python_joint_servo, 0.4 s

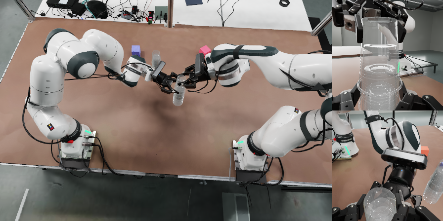R joints 57 -15 -6 -150 99 151 -123, 285 -69 274, 3 83 -55, 100 -4 -1, 54. L joints -46 33 2 -119 -106 101 152, 282 -82 187, -42 -90 -4, -91 43 0, 66. Camera -266 -20 1124, 39 1 -92, 7 -100 1
right.servo_j([1.000, -0.270, -0.104, -2.617, 1.722, 2.642, -2.141])
right.gripper.move(0.054)
left.servo_j([-0.810, 0.573, 0.035, -2.069, -1.850, 1.755, 2.646])
left.gripper.move(0.066)

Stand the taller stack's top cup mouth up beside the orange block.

right.servo_j([1.001, -0.277, -0.105, -2.618, 1.725, 2.644, -2.142])
left.servo_j([-0.812, 0.576, 0.038, -2.071, -1.844, 1.766, 2.641])
